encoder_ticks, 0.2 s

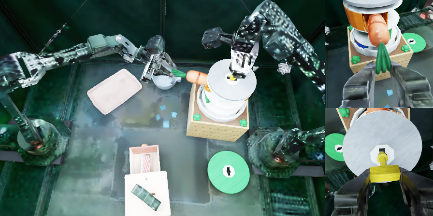R joints -34 -9 -16 1 115 -18, 154 -231 373, 0 -2 -100, 97 -25 0, 42. L joints 37 13 2 106 -49 -87, 196 -48 273, -24 -89 -38, -96 27 -1, 19. Camera -232 -27 927, 41 2 -91, 5 -100 1
1657,1946,1868,2059,3351,1846,42,2470,2200,2070,3250,1485,1053,19

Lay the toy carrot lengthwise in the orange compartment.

1657,1946,1868,2059,3351,1846,0,2456,2217,2044,3258,1498,1034,0
